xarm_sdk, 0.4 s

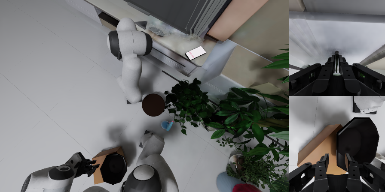R -398 -197 98, 32 -31 -90, 64 -63 44, 35. L 306 603 101, 96 -28 -2, 3 4 100, 8. Camera 33 -1 825, 9 22 -97, 94 -33 1
right.set_servo_cartesian([-398.4, -197.2, 97.9, 153.8, -0.2, 45.7])
right.set_gripper_position(348)
left.set_servo_cartesian([306.0, 603.2, 101.0, 91.2, 2.6, 73.5])
left.set_gripper_position(77)

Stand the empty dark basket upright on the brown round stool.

right.set_servo_cartesian([-392.3, -202.5, 84.0, 153.6, -0.3, 45.8])
right.set_gripper_position(268)
left.set_servo_cartesian([307.7, 601.0, 98.7, 91.4, 2.5, 73.5])
left.set_gripper_position(235)
